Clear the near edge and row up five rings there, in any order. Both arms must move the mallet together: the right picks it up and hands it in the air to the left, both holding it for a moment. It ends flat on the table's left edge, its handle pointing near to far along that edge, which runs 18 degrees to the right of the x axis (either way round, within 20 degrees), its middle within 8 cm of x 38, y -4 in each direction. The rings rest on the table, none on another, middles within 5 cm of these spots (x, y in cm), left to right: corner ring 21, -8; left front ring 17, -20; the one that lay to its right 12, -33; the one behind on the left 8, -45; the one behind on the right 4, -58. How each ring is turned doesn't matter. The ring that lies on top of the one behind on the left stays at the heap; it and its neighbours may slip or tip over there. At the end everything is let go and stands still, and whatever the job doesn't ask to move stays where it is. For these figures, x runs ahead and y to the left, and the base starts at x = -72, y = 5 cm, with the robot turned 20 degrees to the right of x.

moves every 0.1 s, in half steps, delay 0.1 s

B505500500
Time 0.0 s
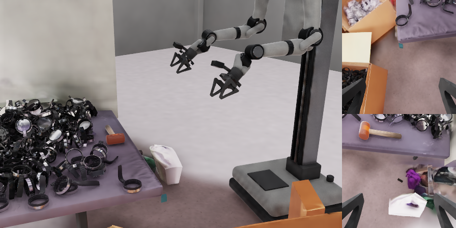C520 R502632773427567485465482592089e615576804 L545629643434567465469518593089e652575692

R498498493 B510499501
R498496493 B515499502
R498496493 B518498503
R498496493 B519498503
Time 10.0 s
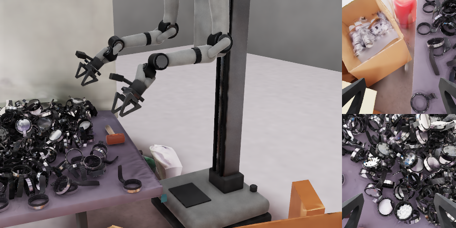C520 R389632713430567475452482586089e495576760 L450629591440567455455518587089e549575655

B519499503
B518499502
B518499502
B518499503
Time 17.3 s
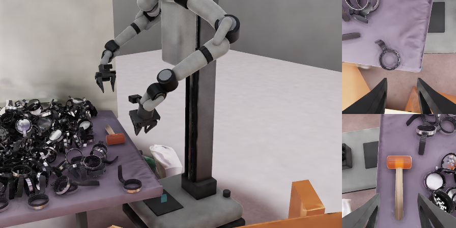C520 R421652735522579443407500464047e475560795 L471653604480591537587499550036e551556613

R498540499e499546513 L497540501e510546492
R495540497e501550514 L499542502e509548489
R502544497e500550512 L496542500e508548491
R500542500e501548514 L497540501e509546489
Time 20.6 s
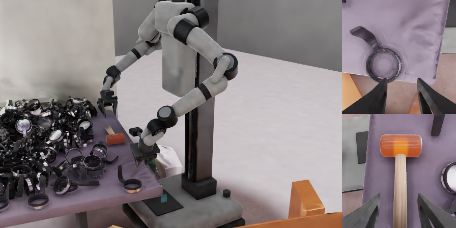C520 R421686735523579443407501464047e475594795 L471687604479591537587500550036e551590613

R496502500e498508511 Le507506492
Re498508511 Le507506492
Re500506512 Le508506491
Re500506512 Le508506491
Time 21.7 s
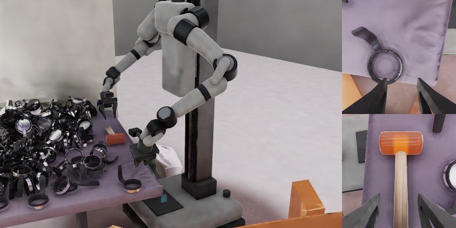C520 R422690736524579444407503464047e473595794 L470688604478591537586500551036e550592614

R486556489497500505500 L492570518
R481530489496502507500 L487542518
R486518485495502504500 L483524509
R495526485 L486528501
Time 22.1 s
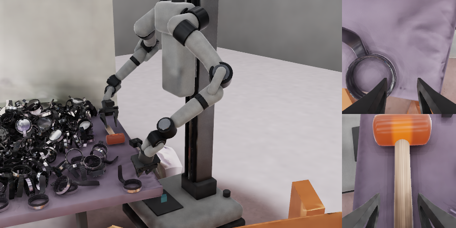C520 R422700735523579444406502465047e471601789 L470700608480591537585497553036e546600619

R498534485 L488536505
R502534480 L491534511
R498530480 L490530513
R494526483 L490526506
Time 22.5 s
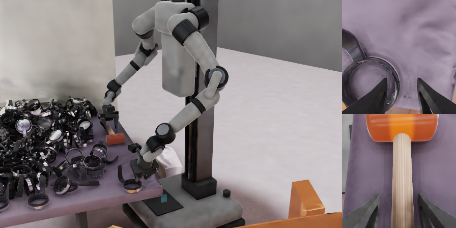C520 R422706734523579444406503465047e470604785 L469706608479591536585498553036e543604621

R494512487498498503460 L492514502498500503464
R496502491498498503460 L493504503499500502464
R496498495498500503467 L497502501499502502480
R498498496498500503474
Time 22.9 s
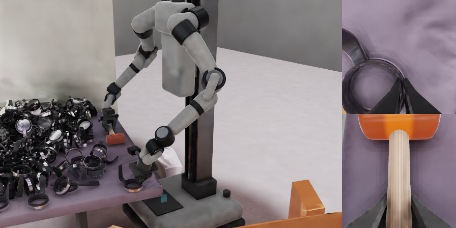C520 R422710733523580444406502465027e469607781 L468709609478591536584499554005e541606622

R498500496498500503474
R499498495497498501474
R499482497 L498492503
R500468496 L500480504
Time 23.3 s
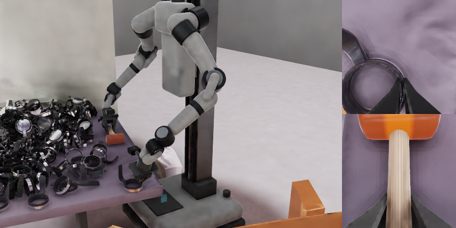C520 R422709732522579443406501465027e469606782 L468709609478591535585500553005e541605622

R499456497 L501470505
R500458507 L506470506
R503458502 L513478513
R508464498 L514484515
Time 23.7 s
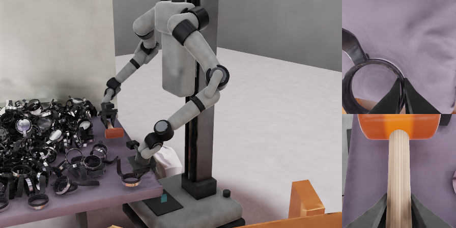C520 R421700730521579442406499465027e470602787 L467702609477591535585502553005e544602620

R508470498e494468526 L511486513
R508476498e489470522 L507488511
R503480499 L507490509
R499482497 L508494507
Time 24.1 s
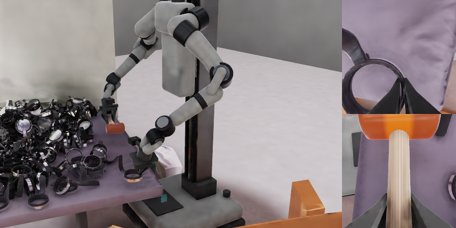C520 R422694730523579443407501464027e470597792 L468699611478591535585501552005e548600619

R499486497 L506494506
R502486497 L503494507
R499486497 L501494505
R499486497e484478511 L501494505
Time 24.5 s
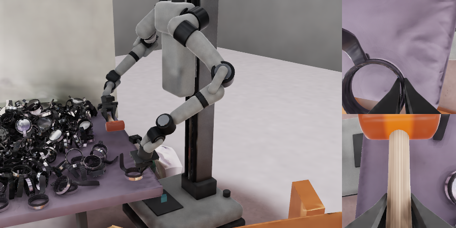C520 R423691729523579443407501464027e470594794 L469698613478591535585501552005e549599619

R499490497e483478509 L502496504
hold
hold
hold
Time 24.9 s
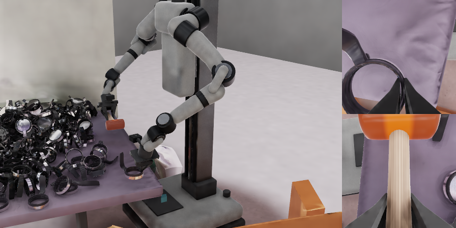C520 R423690729523579443407501464027e468591795 L469697613478591535585501552005e550598618

hold
hold
hold
hold
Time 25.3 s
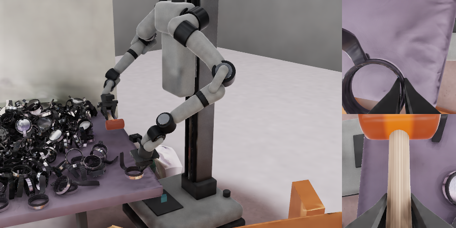C520 R422689729522579443407501464027e467591795 L469697613478591535585501553005e550598618

hold
R500494484500492500490 L500504516
R499484469500484500490 L501506531
R494470443501468503490 L502510559
R486462426500456504490 L503512574501502498496
R477456401499448506490 L502514592
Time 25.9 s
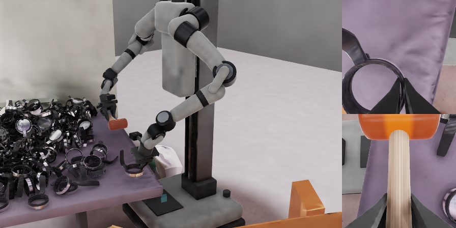C520 R425687722532579448413503451027e463592792 L469698621477591535585500553005e551599620

R476458388497446505490 L500514598500504500496
R475464381497444505490 L498518590
R475472378497444505490 L498524571
R477478389495450504490 L496530530
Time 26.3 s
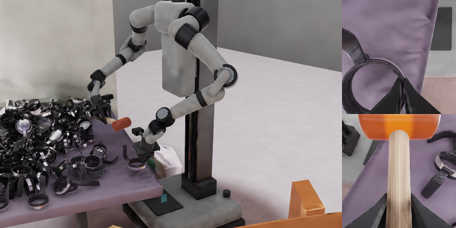C520 R424681701550579464439503421027e453599778 L470701639479591536586500551005e553602624

R480480397495458504490 L497534510
R486488429498468503490e445494423 L502536497
R490490450499478502490e449480444 L499528497
R487492478499490502490 L495514501
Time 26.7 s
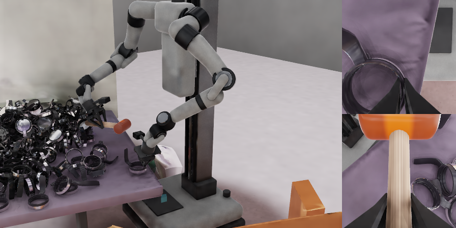C520 R423679684557578476461501408027e444604761 L470706642479591536585499552004e552606628

R484494493 L496506500
R496500500 L497502498500502500532
R498502503 L497500498500502500532
R498502503 L500502500500502500523
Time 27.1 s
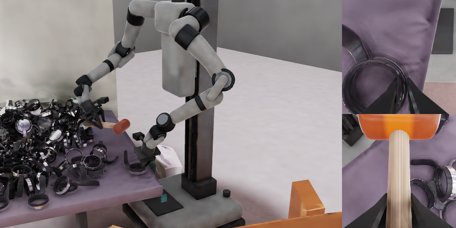C520 R422678681558579479465501407027e441602758 L470708643479591536585499552012e551607629

R498502503e488490500 L502504501500502500505
R498502503e488490500 L503504502
R495498497
R496500500
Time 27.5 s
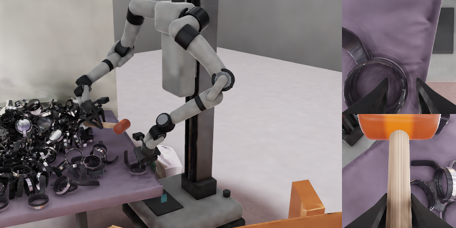C520 R422678681558579479465501406027e440601758 L470708642478591536586500552034e551607629

hold
hold
hold
hold
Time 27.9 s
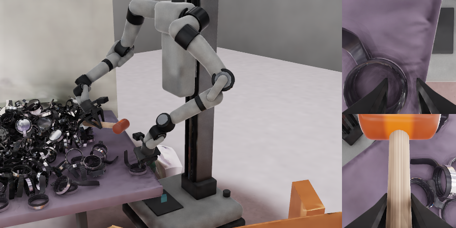C520 R421678681558579479465501406027e440601758 L470708642479591536586499552034e551607629

L502484497
L504466493
L503446490501502498540
L506438490501506498540
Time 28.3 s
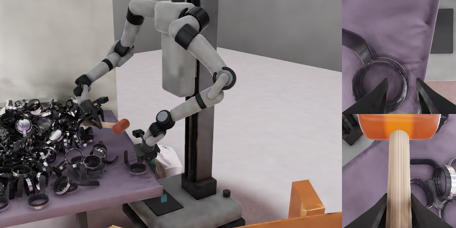C520 R421678681558579479465501406027e440601758 L469703642478590537586500550041e552604626

L498420492503520499527
L490406497504532498508
L473392502502542501500
L462384510503546502500
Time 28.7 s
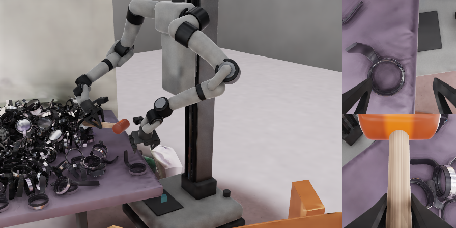C520 R421678681558579479465501406027e440601758 L468686642486590542594498535074e553596618

L447400527506550501500
L432414536506552501500
L408434550505550503500
L398450551505548503500
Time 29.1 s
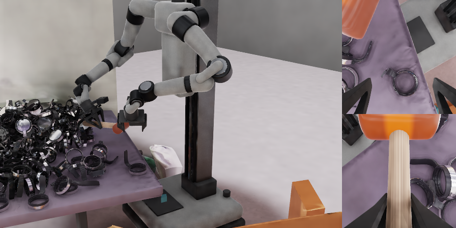C520 R421678681558579479465501406027e440601758 L458667648503588548600497499074e542593614

L402462551505540503500e382520506
L412468545504534505500e387498502
L436478525502524504500
L454484519502516501500
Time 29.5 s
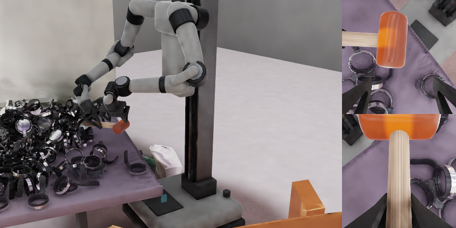C520 R421678681558579479465501406027e440601758 L441661658515587547596499471074e522597615

L480492514503508499500e467486497
L496498507e485484491
L500502496
L497500493
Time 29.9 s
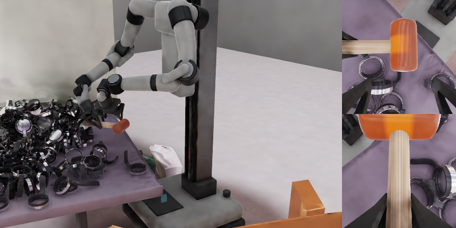C520 R421678682558579479465501406027e440601758 L437659661519586547593499464074e515596616

L498502496
L498502496
hold
hold
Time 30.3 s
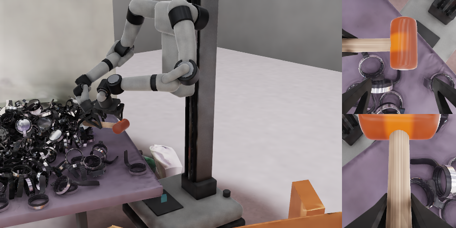C520 R421678682558579479465501406027e440601758 L437659660518586547594499465074e515596615

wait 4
L503518507
L508534514
L513548522497502501500e493500503
L517556534e490502506
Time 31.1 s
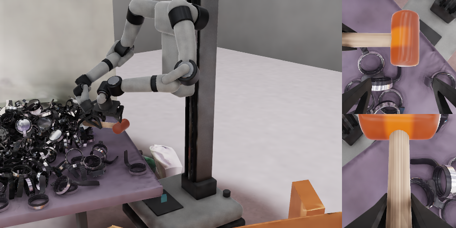C520 R421678682558579479465501406027e440601758 L437661659517587547594500467074e515596616

L512548523
L506538517
L505532524
L506530525
